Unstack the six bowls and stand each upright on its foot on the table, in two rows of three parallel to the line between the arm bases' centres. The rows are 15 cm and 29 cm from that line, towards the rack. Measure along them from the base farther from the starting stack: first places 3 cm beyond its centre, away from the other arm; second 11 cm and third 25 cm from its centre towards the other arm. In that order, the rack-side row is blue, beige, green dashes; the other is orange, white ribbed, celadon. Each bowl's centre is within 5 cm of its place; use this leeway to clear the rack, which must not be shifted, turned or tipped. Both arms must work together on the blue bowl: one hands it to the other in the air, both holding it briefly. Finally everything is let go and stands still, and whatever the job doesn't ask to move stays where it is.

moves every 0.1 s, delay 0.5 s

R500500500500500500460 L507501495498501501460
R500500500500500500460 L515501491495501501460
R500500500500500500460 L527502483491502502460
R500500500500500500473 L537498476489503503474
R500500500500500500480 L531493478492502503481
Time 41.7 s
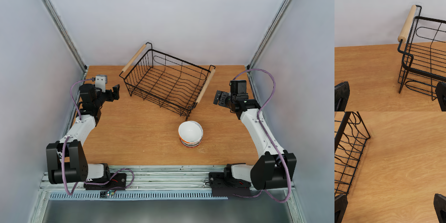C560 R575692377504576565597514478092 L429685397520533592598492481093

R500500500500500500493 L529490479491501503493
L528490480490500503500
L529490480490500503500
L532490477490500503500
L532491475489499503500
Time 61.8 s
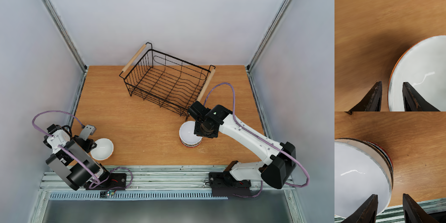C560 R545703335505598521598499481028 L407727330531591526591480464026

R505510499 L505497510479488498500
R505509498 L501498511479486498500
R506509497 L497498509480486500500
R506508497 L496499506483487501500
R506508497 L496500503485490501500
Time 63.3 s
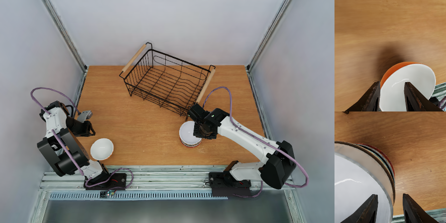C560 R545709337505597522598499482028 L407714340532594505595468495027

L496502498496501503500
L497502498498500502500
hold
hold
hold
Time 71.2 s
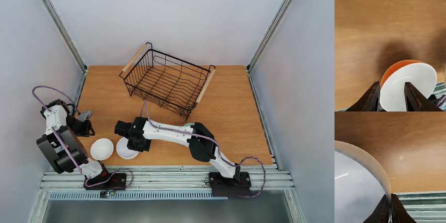C560 R466721321488599498598511483004 L406715340530595500595470499027

R503506505503503499497
R503506505503503499497
R503506504502503499497
R502503503
R500500502
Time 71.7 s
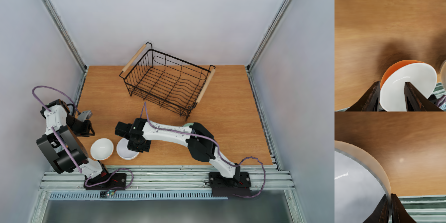C560 R466724321488599498598511483004 L406715340530595500595470499027

R500499502
hold
hold
hold
hold
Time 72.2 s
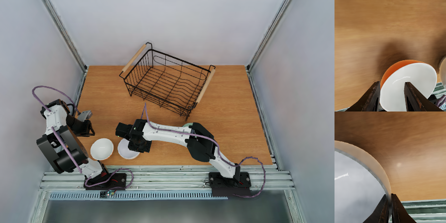C560 R467726322490599500598510480004 L406715340530595500595470499027

hold
R501499500500500500519
R501499500500500500519
R501499500500500500516
R502499499
R502499499
R502499499
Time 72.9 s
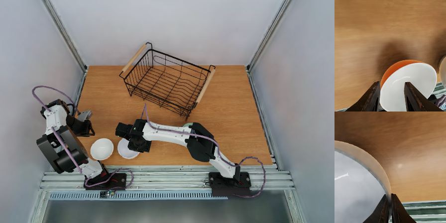C560 R467726322489599500597511480005 L406715340530595500595470499027

R503490499500500499506
R504481499500500499506
R510468500502498496500
R513454502504495494500
R526456506506492491500
R540467508508490488500
R551480508508489484500
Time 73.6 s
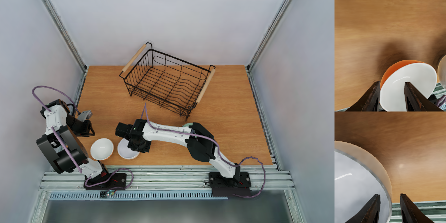C560 R467726322490599500597510480024 L406715340530595500595470499027

R555485511508488484500
R554486515509488484500
R555488517509488484500
R554488520510488484500
R554487520510487484500
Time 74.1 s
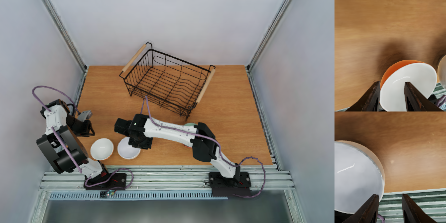C560 R472714324495600505599505485026 L406715340530595500595470499027

R551487519510487485500
R538489515507490489500
R533489514507491490500
R530491513506492490500
R530492512506492489500
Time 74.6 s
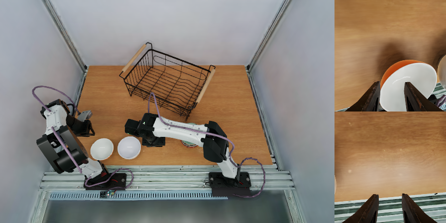C560 R491711327512598514599489497026 L406715340530595500595470499027

R528492511505493490500
R523492510505494492500
R521492509504495493500
R519493508504496493500
R517493508503496494500
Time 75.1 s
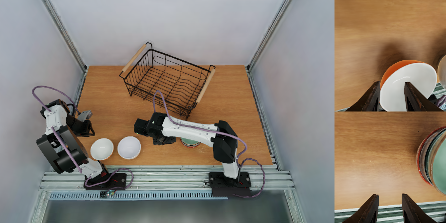C560 R503709330521595523597477505026 L406715340530595500595470499027

R517493507503496494500
R518494507503496494500
R517493507503497494500
R513494506503497495500
R510495506502498496500
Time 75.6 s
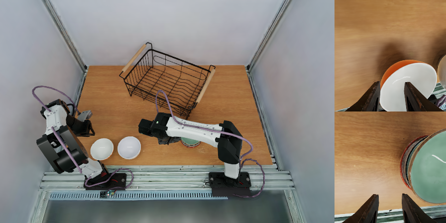C560 R509708332525593528595472509026 L406715340530595500595470499028

R509496504501498496500
R508496504501499496500
R507496504501499496500
R507495504501499496500
R506496504501499497500
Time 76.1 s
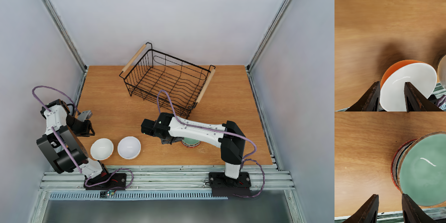C560 R512707333527591530594469511026 L406715340530595500595470499028

R504497503
R501497502
R500498500
R499498500
R498498500
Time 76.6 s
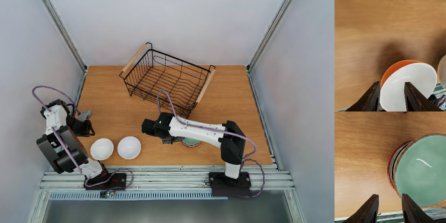C560 R514707333529591531593466511026 L406715340530595500595470499028

R498499500
R498499500
R498499500
R498499500
R498499500
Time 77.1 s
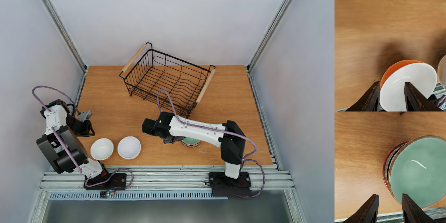C560 R515706334531590531593464512026 L406715340530595500595470499028

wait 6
R501506503
R502511505500500499500
R503518507
R506522507
R507522505500499497500
R506520504
R505518504
R506517504
R506516504
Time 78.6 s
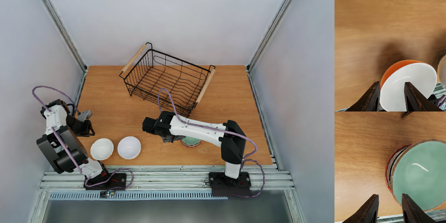C560 R514707335529590532594466510026 L406715340530595500595470499028

R506515504
R506514503
R506513502
R506512502
R506511502
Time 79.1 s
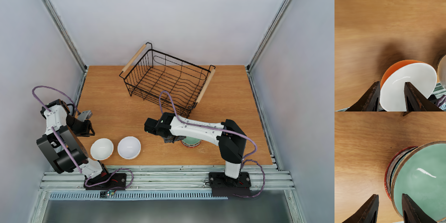C560 R516712337530590532593466510026 L406715340530595500595470499028

R506510501
R506508500500499497500
R506508499500499497500
R506508499500499497500
R506508499499499497500
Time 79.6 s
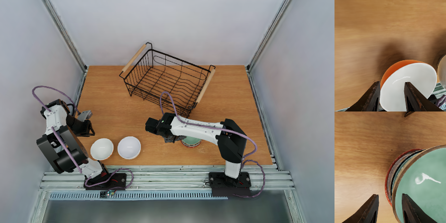C560 R516715338529590532594466510026 L406715340530595500595470499028

R505506499
R502503500
R501502500
hold
hold
hold
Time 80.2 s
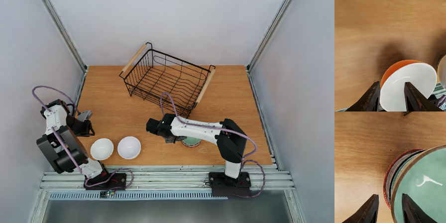C560 R517716338530590532593465511026 L406715340530595500595470499028

hold
hold
R501501500500500499473
R501501500500500499473
R501501500500500499486
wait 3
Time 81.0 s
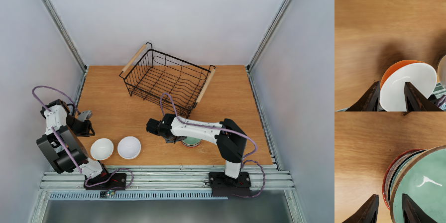C560 R517716338530590532593464511020 L406715340530595500595470499028

R498496500499500502498
R497492499498500503498
R496485498496500504498
R494479497495500506498
R493472496493500507498
R494468495493499507498
R496466494493499507498
R498466493493499507498
